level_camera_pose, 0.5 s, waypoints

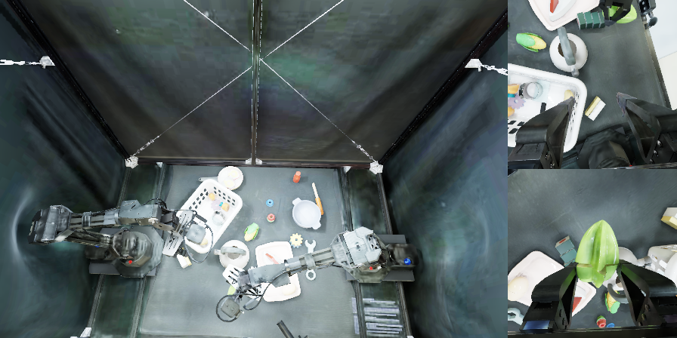R -39 1108 101, -26 97 -1, -82 -21 53, 45. L -191 997 214, 40 89 -22, -31 -10 -95, 56. Camera 1248, 1 89 45, 100 -1 0
R490777275474597499418479553045 L452749304540589478469490405056

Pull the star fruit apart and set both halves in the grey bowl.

R517760306474595519459471586028 L479731326558566452491447416055
